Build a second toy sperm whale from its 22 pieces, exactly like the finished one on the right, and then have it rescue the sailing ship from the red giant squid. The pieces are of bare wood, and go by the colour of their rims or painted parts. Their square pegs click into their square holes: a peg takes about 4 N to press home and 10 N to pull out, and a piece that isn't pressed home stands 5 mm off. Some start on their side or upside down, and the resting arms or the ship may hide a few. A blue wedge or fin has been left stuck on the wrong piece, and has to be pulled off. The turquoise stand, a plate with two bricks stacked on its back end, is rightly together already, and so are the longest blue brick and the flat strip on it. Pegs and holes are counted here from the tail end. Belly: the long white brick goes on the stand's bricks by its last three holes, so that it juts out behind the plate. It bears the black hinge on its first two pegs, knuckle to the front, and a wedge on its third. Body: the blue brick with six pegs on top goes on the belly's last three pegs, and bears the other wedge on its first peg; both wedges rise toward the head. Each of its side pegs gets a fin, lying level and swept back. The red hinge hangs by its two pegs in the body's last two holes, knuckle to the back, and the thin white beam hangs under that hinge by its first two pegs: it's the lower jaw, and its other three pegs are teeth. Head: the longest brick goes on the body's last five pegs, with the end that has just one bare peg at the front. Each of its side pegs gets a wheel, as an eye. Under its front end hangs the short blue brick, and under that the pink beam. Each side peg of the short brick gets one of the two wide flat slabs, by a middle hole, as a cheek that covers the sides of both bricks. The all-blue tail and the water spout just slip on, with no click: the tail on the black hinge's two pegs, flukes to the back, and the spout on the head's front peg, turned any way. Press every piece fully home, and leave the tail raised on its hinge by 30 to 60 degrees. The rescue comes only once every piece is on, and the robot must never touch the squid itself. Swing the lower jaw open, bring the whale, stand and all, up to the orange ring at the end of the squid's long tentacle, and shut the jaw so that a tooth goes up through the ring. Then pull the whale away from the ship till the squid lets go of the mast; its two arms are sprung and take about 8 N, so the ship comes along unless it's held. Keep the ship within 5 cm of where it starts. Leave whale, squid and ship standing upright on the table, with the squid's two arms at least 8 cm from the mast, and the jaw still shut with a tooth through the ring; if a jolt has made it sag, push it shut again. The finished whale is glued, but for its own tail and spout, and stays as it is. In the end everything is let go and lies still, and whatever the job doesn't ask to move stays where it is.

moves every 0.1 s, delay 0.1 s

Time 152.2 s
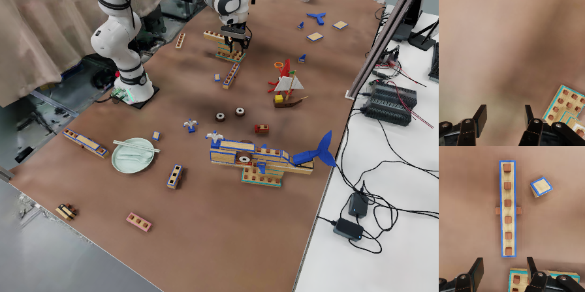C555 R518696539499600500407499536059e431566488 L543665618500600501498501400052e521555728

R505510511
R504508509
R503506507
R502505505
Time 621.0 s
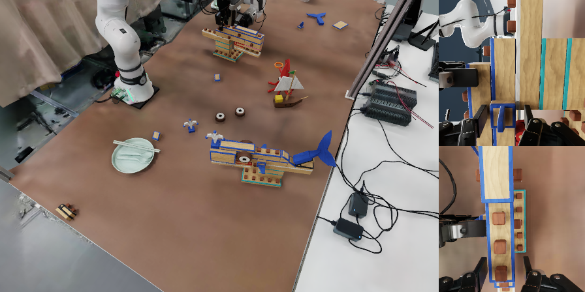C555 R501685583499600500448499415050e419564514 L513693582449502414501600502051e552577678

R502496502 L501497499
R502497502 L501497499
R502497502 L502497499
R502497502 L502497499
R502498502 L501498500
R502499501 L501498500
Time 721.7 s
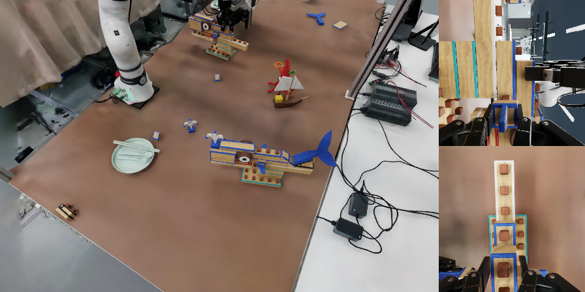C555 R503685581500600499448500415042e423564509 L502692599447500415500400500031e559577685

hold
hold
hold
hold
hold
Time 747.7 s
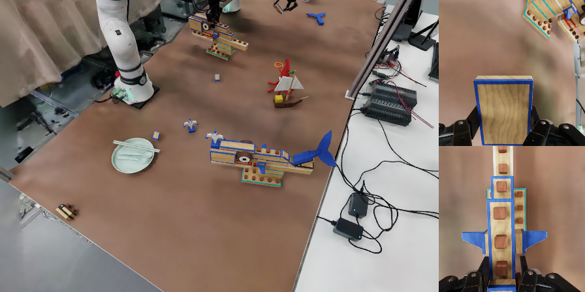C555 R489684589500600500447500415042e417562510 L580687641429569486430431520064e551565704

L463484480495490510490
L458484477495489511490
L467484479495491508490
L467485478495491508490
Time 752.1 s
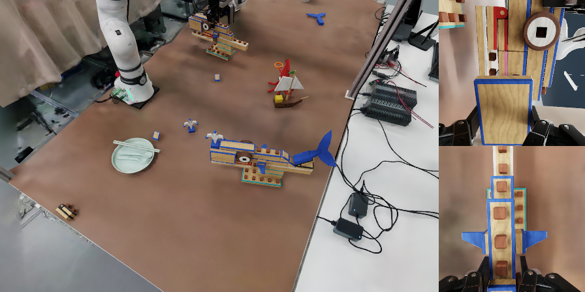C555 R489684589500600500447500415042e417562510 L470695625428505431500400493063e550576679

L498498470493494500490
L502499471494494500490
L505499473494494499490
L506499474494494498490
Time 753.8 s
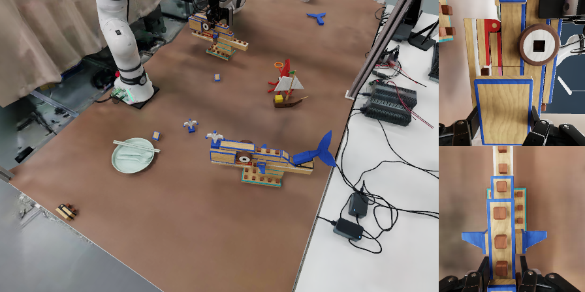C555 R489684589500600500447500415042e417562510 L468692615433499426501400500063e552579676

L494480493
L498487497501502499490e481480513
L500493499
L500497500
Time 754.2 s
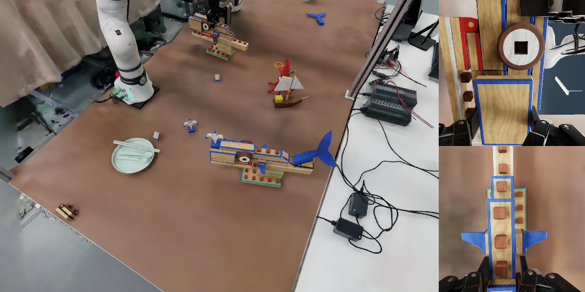C555 R489684589500600500447500415042e417562510 L466688612433498426501400502063e549577677

L500499500
L499499499
L499499499502502499490
L499499498502502499490
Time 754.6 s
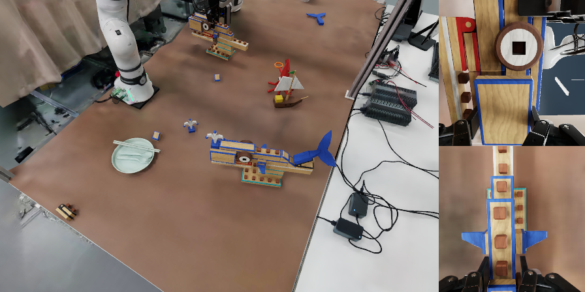C555 R489684589500600500447500415042e417562510 L466688612433498426501400502063e549577677

L499500498502502499490
L500500498502502499490
L500500498502502499490
L499500499502502499490
L499500498502502499490
L498500497502502499490
L499500497
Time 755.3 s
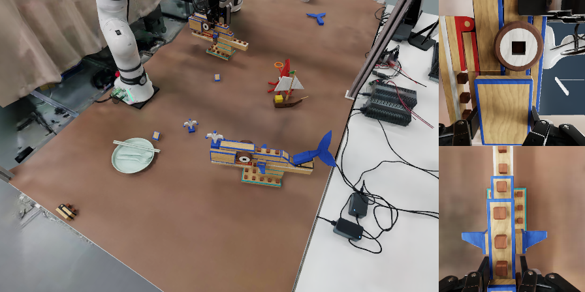C555 R489684589500600500447500415042e417562510 L465688611432498426501400501063e549576677

hold
hold
hold
hold
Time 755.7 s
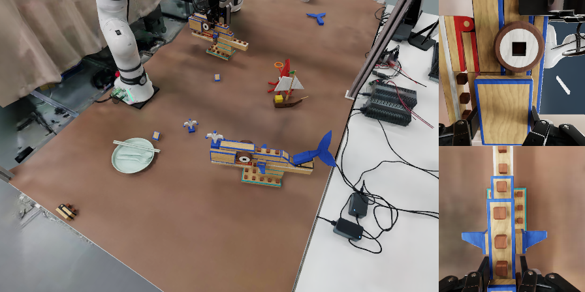C555 R489684589500600500447500415042e417562510 L465688611432499427501400501063e548575677

hold
hold
hold
hold
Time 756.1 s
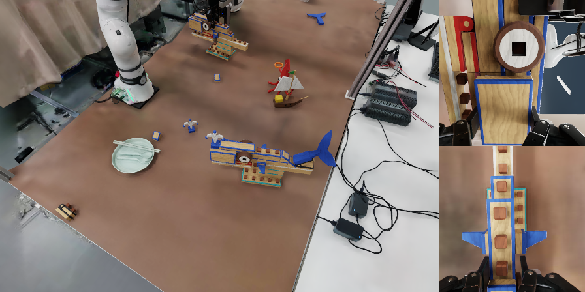C555 R489684589500600500447500415042e417562510 L465688611432499427500400500063e547575678

hold
hold
hold
hold
R500500500500500500460
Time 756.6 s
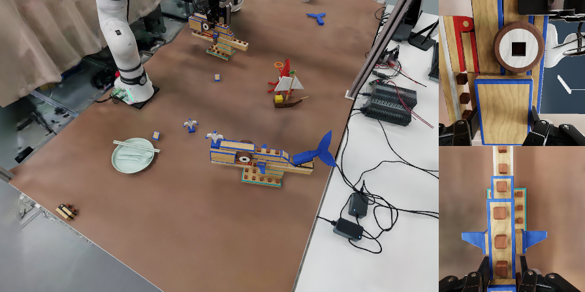C555 R489684589500600500447500415042e417562510 L465688611431500427500400500063e547575678

R500500500500500500460
R500500500500500500460
R499501500500500500468
R499501500500500500468
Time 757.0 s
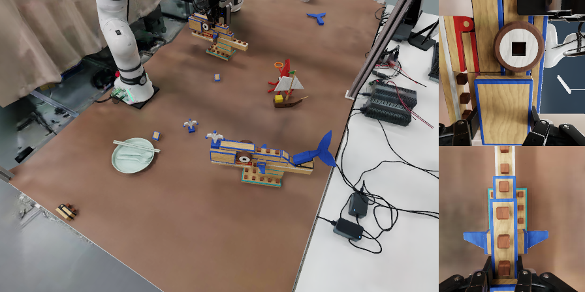C555 R489684589500600500447500415032e417562510 L465688611431499427500400500063e547575678

R499501500500500500468
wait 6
R498507498 L499500499
R496513497499500501490 L498500498
R495516497498500502490 L497500497
R496516497 L496500494
R496516497 L494500491
R496516497 L494501492
R496516497 L494500490
R496516497 L493500489
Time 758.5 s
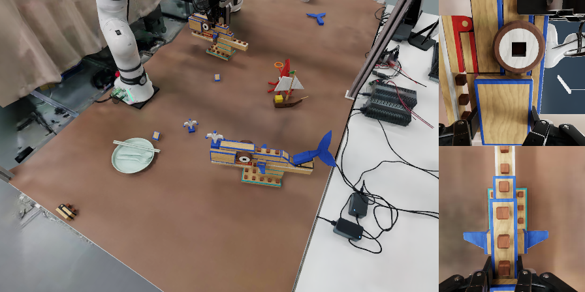C555 R489684589500600500448500415032e417562510 L465688610432500427500400500063e546575677

R496516497 L493500490
R496516497 L492500488
R496516497 L491500486
R496516497 L491500486
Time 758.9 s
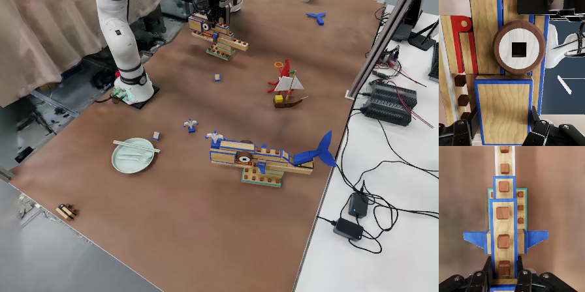C555 R489684589500600500448500415032e417562510 L464688609432500427500400500063e546575677

R496516497 L492500487
R496516497 L493500489
R496516497 L493500490
R496516497 L493500490
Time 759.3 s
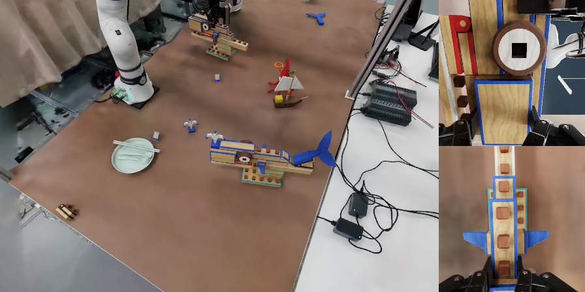C555 R489684589500600499448500415032e417562510 L464688609432500427500400500063e545575677

R496516497 L493500490
R496516497 L493500490
R496516497 L493500490
R496516497 L493500490
R496516497 L492500488500500500490
R496516497 L491500486501499499490
R496516497 L491500486500499500490
R496516497 L491500486498500501490
R496516498 L492500487499499500490
R496516498 L492500487500498499490
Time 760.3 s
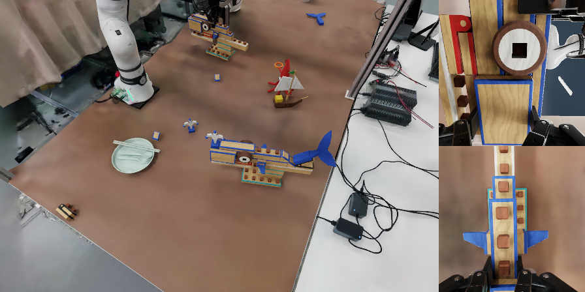C555 R489684589500600499448499415032e417562510 L463688608432500427500400500063e545575676

R496516498 L492500487501499499490
R496516498 L492500488502500498490
R497516498 L493500489501502499490
R497516498 L493500489500503499490
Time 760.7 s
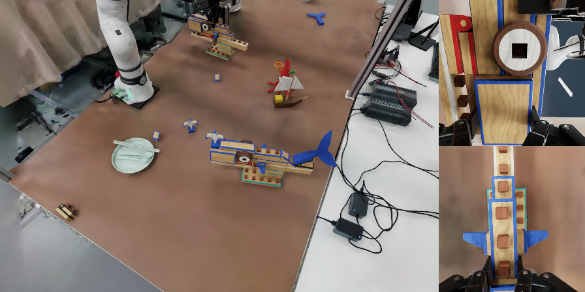C555 R489684588500600499448499414032e417562510 L463688608433500426500400499063e545575676

R497516499 L493500489
R497516499 L493500489500501499490
R497516499 L493500489e506506497
R497516499 L493500489e506506497
R497516499 L493500489
R497516499 L493500489
R497516499 L493500489
R497516499 L493500489
R497516499 L493500489
R497516499 L493500489
R498508499500501501490 L497500495
R499500500500500500490 L500500500500500500490
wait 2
R499500500500500500518 L500500500500500500520
R499500500500500500518 L500500500500500500520
R499500500500500500518 L500500500500500500520
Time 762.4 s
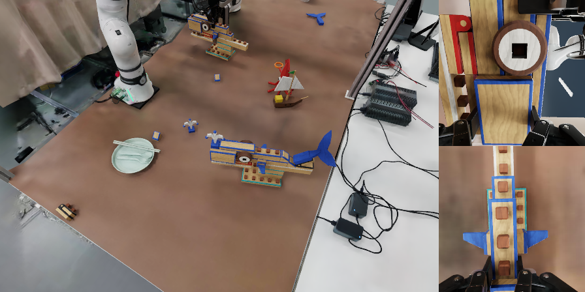C555 R489684588500600499449499414038e417562510 L463688608433501426500400499069e545575677

R499500500500500500512 L500501501500500500515
L497502503
L496503504
L495502504
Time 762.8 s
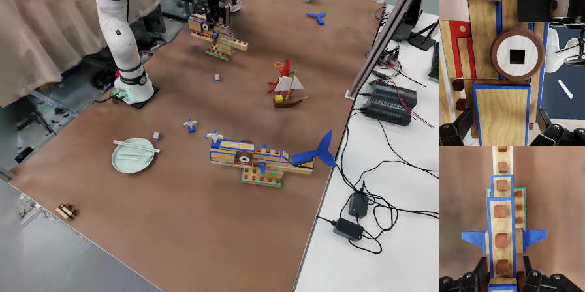C555 R488685588500600499449499414050e417562510 L464688607433501425501400499083e547575677

L497501503
L498501501
hold
hold
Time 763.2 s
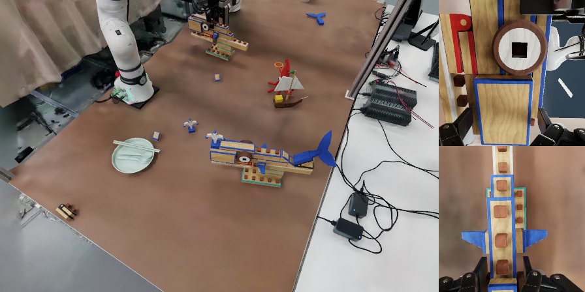C555 R488685588500600499449499414050e417562510 L463688608433500426500400499083e547576677

hold
R501484500 L508500507
R501469500 L515500514
R501455500 L522500521
R500457500 L522499520
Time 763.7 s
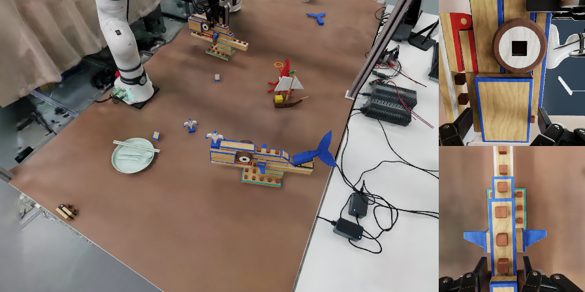C555 R489680588501600498448499414050e415561509 L464689610432501427500400499083e549576678

R499472486501506501500 L527497526
R498489471501512501500 L531494532
R499500470501512501500 L528493529
R498510462500515501500 L522492521
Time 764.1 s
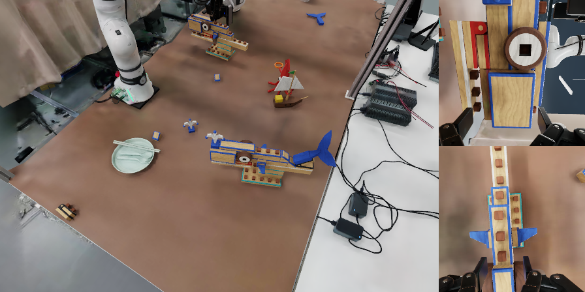C555 R490673583501600498443499418050e411559506 L471690617432501427501400498083e552576680

R497515461501517500500 L513491513
R497519459502518500500 L506490508
R497520456502519499510 L504490506
R497520455502520499510 L504492505e491489509
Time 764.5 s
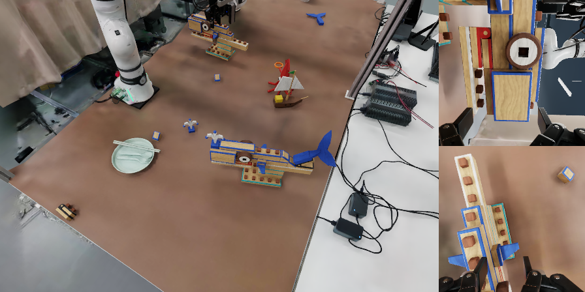C555 R490679572499600497431498428050e409558504 L473689619433500426501400499083e552574683

R497519455502520499509 L504495503e493492508
R497519456502520499500 L504497500
R498519456502520499500 L503498498
R498518457502520499500 L501498498
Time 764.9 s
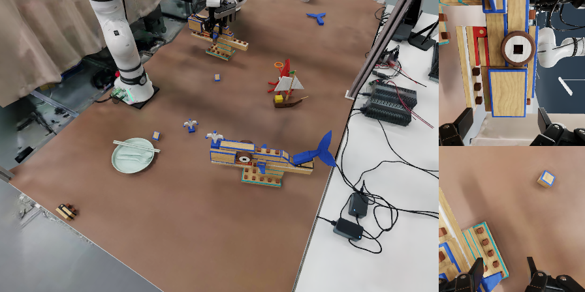C555 R491686558499600497418498442059e408557501 L474688620433501426499400499083e550572684

R498518457502520499500 L500499498
R498518457502520499500
R498518457502520498500
R498518457502520498500 L500502499
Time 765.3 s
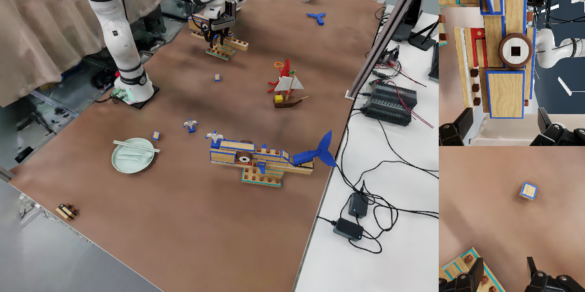C555 R491693544499600498408498461059e408557499 L474687620433500426500400499083e550572685

R498518457502520498500 L499502500
R498517460502519499500 L499502500
R498511471502515499500 L499502500e508505500
R498509476501513499500 L499502500e509505500
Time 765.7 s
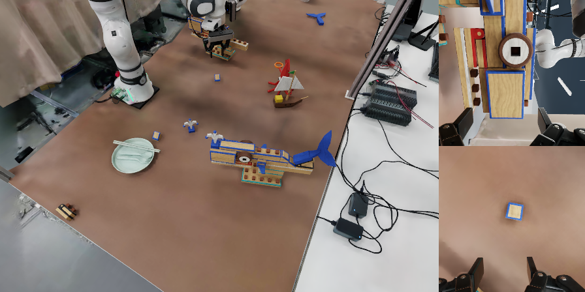C555 R491699533499600499403498475059e408557497 L474687620433500426500400499083e550572685

R499508481501511498500 L500502499
R500507482501510498500 L500502499
R500507483501509499500 L499502500
R500506485501508499500 L498502500
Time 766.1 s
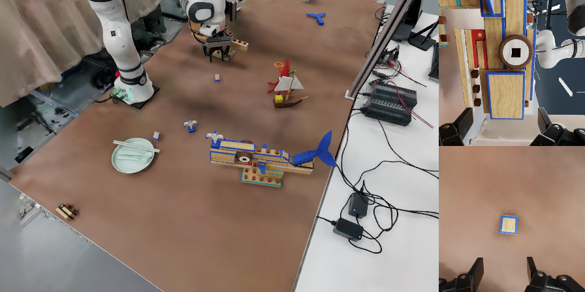C555 R491701527499600499401499484059e409557496 L474687620433501426500400499083e551572686

R501505487501507499500 L498501500
R501505490501506499500
R501506490501506499500 L500501498
R501506491501506499500 L500501498
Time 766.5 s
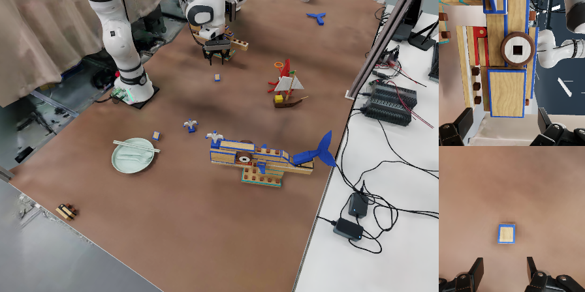C555 R491702524499600499401499490059e409557495 L474688620433501426501400498083e552573686

R502506491501506499500 L500500497
R502505494501504499500 L500500497
R502504496501503499500 L500500498e505502501
R502504499 Le504502501
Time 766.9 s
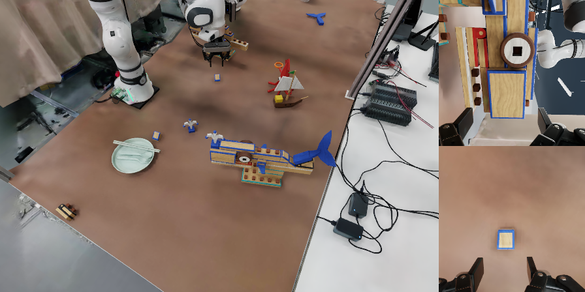C555 R491703522499600499400499492059e409557495 L474688620433501426500400499083e553573686

R502503499
R502503500
R502503500
R501503500
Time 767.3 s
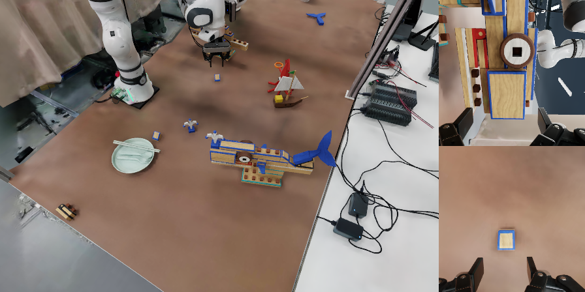C555 R491703522500600500400500493059e409557495 L474688620433500426500400499083e553573686

R501503500
R501503500
R501502500
hold
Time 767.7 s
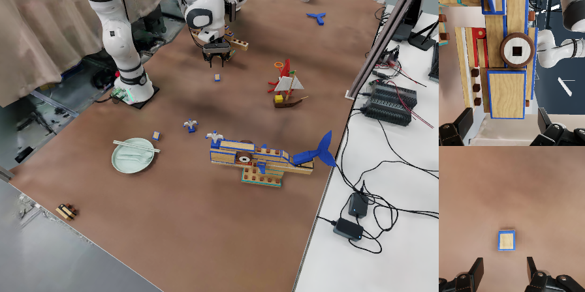C555 R491704522500600500400500494059e409557495 L474688620433500426500400499083e553573686

hold
hold
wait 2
R501514497
R501526493
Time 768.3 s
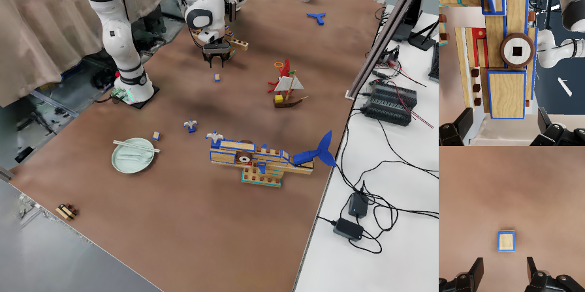C555 R491704522500600500400500494059e411557495 L474688620433501426500400499083e553573686

R501534490
R500537491
R499533493
R500524496499497501500
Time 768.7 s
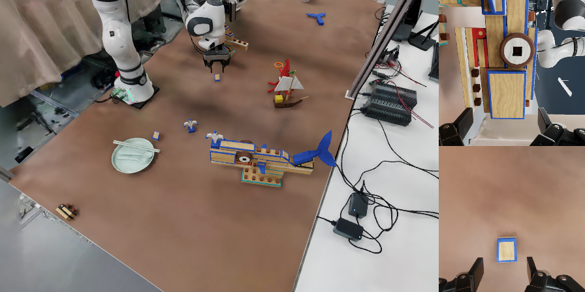C555 R491715520500600501400500497059e418560497 L474688620433501426500400499083e553573686

R500517497499497500500
R502512498499496500500
R503510498499496500500
R503509498499496500500
